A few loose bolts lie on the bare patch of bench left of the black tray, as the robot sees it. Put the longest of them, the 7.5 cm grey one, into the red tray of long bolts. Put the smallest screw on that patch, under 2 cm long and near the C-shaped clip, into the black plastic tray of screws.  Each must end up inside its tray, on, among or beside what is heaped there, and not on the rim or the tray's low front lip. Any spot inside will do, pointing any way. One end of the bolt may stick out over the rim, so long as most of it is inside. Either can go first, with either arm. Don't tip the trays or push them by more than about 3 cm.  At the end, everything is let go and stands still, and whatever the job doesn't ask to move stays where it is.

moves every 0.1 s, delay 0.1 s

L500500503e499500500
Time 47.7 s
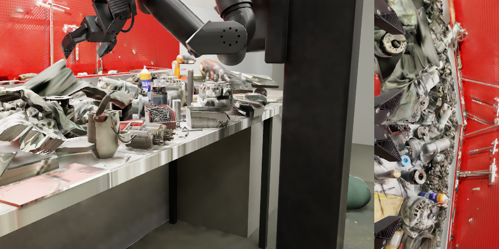C511 R511501686423557528532497595103e606492610 L420503541444558559572499570104e528494490

L500501510501501500500e497500500
L501501521502503500500e494501499
L502503531503505499500e490501499
L505505540503506498500e486501499
L508507547503507498500e484501499
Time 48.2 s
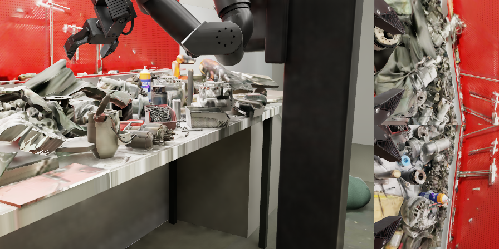C511 R511501686423557528532497595103e606492610 L420504551447557563575496567103e525495489

L514508553503508497500e482501499
L520511555502509496500e480501499
L527514556500510496500e478500498
L534518555498510495500e477499498
L542521551497511494500e476499498
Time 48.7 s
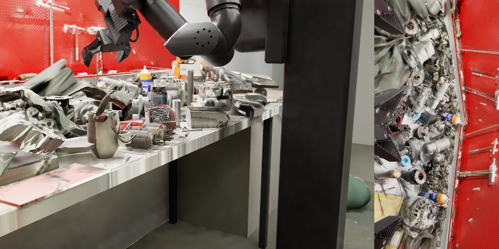C511 R511501686423557528532497595103e606492610 L430510577460558571582489556103e516495488

L547524545495512494500e477498498
L552528536493512494500e477497497
L556530527491512495500e477496497
L558533517489512495500e478495496
L558533507488512496500e479495497
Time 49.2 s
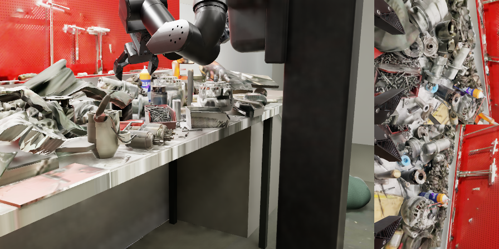C511 R511501686423557528532497595103e606492610 L456524596481569570590484540103e506493487

L554532498487512497500e481494496
L551531490487511498500e482494496
L545529484488510499500e483494495
L540527479488510499500e485494495
L534523477488509499500e487495497
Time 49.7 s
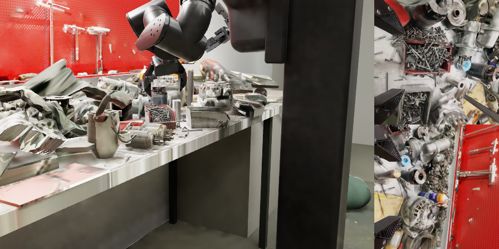C511 R511501686423557528532497595103e606492610 L482539593497583555596487526103e497491485

L527518478490508500500e488495498
L520514481492506500500e491496497
L514511485494504500500e494497497
L507507491497503501500e496498498
L502503496e498499499
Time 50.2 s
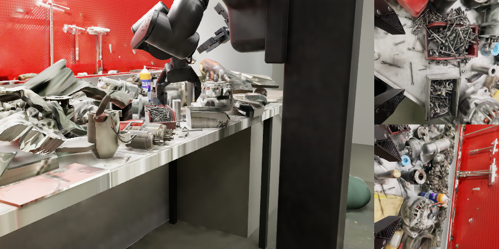C511 R511501686423557528532497595103e606492610 L494547585502590543598489518103e493489484

hold
hold
hold
hold
L504502503498510503460
L508505505496521506460
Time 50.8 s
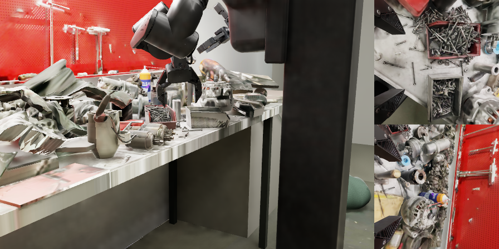C511 R511501686423557528532497595103e606492610 L495548584503591542598490514102e491488485

L507506508496525509460
L503506509496526510460e448482533
L504506508495526509460e447477538
L499506508495526510460
L500505510496526510474
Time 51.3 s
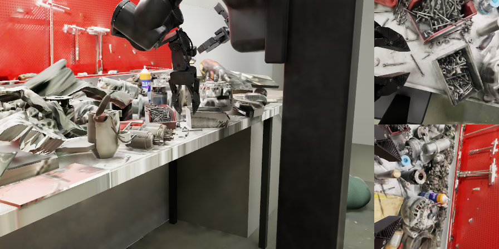C511 R511501686423557528532497595103e606492610 L501552586508595531596501472037e471482499

L503505510497526510487
L503506510497526510500e466466552
L503507509496527510500e470462556
L498508509496527511500
L499508509496526510500
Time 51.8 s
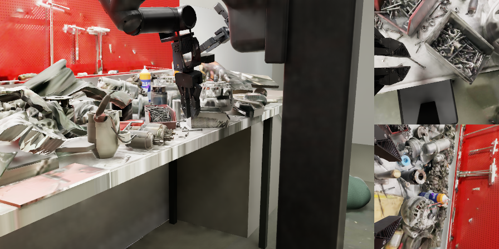C511 R511501686423557528532497595103e606492610 L505556589506598520572510432018e457468522

L501510507496526509500
L500510507496527510500
L498511505496524509500e505468549
L498512505497521508500
L495507504499512505500
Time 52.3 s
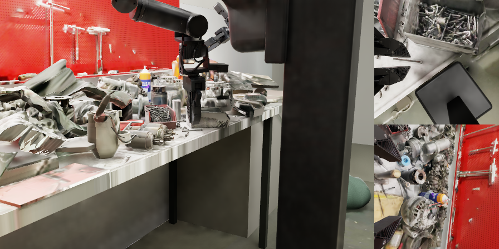C511 R511501686423557528532497595103e606492610 L507562591500599511535511407018e455454545

L497502502500504502500
L498500501
hold
hold
hold
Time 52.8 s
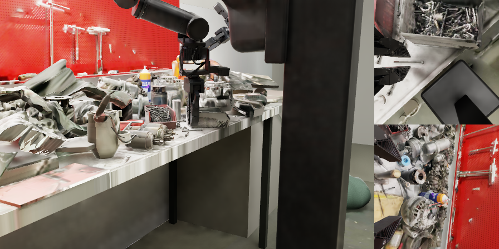C511 R511501686423557528532497595103e606492610 L506563591497599511528511405018e456451550

hold
L500506500
L499512500
L499513500
L500511500
L501508500e502511495
L502506499e502511493
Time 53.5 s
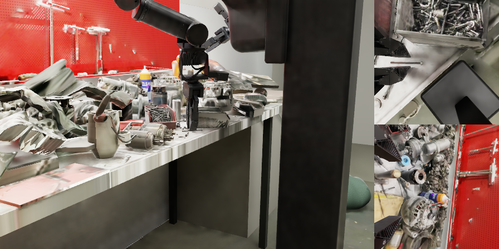C511 R511501686423557528532497595103e606492610 L505568592497599511528512405018e457453550

L502504497499500499482
L501501499499500500482
L500501501500500500488
L500500500500500500494
L500500500500500500494
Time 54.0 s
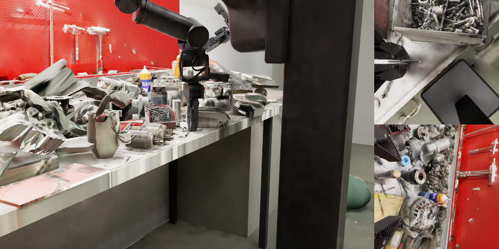C511 R511501686423557528532497595103e606492610 L505568591497599510528511405006e457455549

L501500499500500500494
hold
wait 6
L500489501
L500479501
L498466503502494498494
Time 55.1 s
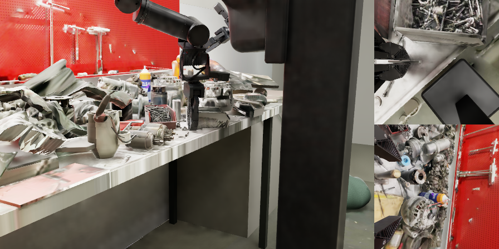C511 R511501686423557528532497595103e606492610 L506566591497599510528510405006e457455548

L494459505504488497494
L491457508505484495494
L492459508505483494494
L495476505504489496494
L501492502502496498494
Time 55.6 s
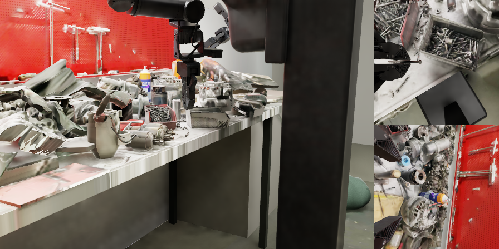C511 R511501686423557528532497595103e606492610 L502548594499599516548514414006e452454538

L503500498
hold
hold
hold
L493497505503489497494
L484494510506478494494
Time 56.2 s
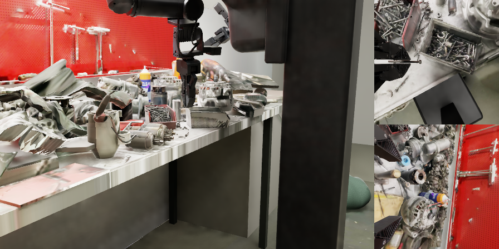C511 R511501686423557528532497595103e606492610 L501546594500598518552515416006e452457535

L479496510507472492494
L480499509507471491494e511528462
L481502508506471491494e513525466
L476502510507471492494
L478505509507472492494
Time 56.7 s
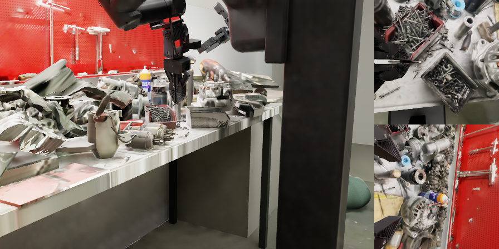C511 R511501686423557528532497595103e606492610 L491543601500595532586516451006e457469519

L481508507507472491494
L483511508507472491494e516515476
L482514508506472491494e513510478
L480517507506472492494
L484519509507472492494
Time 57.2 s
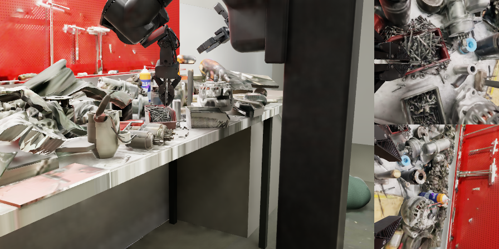C511 R511501686423557528532497595103e606492610 L480546608493590544600507500006e466479507

L494520504503482494494
L499519503500492496494
L500509505501497499514
L500503502500499500509
L502501499500500499507
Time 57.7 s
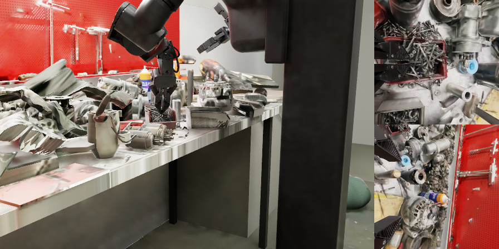C511 R511501686423557528532497595103e606492610 L476553610489588546597501523010e472484504

hold
hold
hold
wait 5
L502488493
L505476486499500500500
